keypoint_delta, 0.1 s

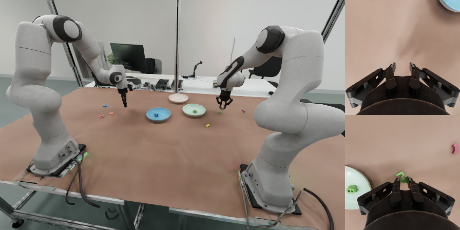R 421 559 1037, 0 100 0, 94 0 -33, 21. L -402 561 1078, 0 100 0, 29 0 -96, 43. Camera 625, 0 53 85, 100 0 0

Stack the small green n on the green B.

R468498499519500492480500507 L468501511497500494502500505
